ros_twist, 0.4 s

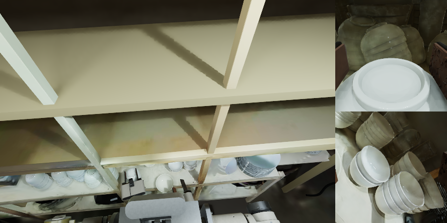R 274 -97 191, 97 17 -19, 25 -57 78, 84. L 411 221 130, 98 20 -6, 20 -98 0, 69. Camera -61 -37 1289, 66 -3 -75, -7 -100 -3

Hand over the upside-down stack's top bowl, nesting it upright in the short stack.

right_twist: {linear: {x: 0.000, y: 0.000, z: 0.000}, angular: {x: 0.00, y: 0.00, z: 0.00}}
right_gripper: {position: 0.084}
left_twist: {linear: {x: 0.001, y: 0.001, z: -0.003}, angular: {x: 0.01, y: 0.00, z: 0.00}}
left_gripper: {position: 0.063}
